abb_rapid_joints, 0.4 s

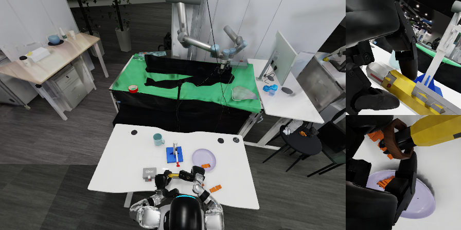R joints -22 -21 42 -4 -62 60 35, 290 -89 64, -14 21 -97, 99 2 -14, 42, tips -11 58 132, -10 111 130, -48 45 62. L joints -12 32 -63 4 10 21 73, 286 69 80, 64 -41 -65, -72 -3 -70, 27, tips 5 -71 131, 6 -103 130, -40 -46 63. Camera -86 56 1163, 66 2 -75, 5 -100 2
T_ROB_R: MoveAbsJ [-22.3,-21.2,42.2,-4.4,-62.0,60.2,34.7], vmax, fine, tool0;
T_ROB_R: g_MoveTo 42.2;
T_ROB_R: Set_thumb [-10.7,58.3,132.3];
T_ROB_R: Set_index [-10.0,110.7,130.3];
T_ROB_R: Set_middle [-47.7,45.5,62.4];
T_ROB_L: MoveAbsJ [-12.3,31.9,-63.1,4.4,9.9,21.1,73.3], vmax, fine, tool0;
T_ROB_L: g_MoveTo 27.2;
T_ROB_L: Set_thumb [5.3,-71.1,130.9];
T_ROB_L: Set_index [6.1,-102.9,130.1];
T_ROB_L: Set_middle [-40.1,-46.3,63.0];

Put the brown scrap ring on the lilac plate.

T_ROB_R: MoveAbsJ [-19.7,-25.9,37.6,-6.6,-57.7,55.0,32.7], vmax, fine, tool0;
T_ROB_R: g_MoveTo 0.0;
T_ROB_R: Set_index [-10.0,110.8,130.3];
T_ROB_L: MoveAbsJ [-12.3,31.9,-63.1,4.4,9.9,21.2,73.3], vmax, fine, tool0;
T_ROB_L: g_MoveTo 0.2;
T_ROB_L: Set_index [5.9,-103.7,130.4];
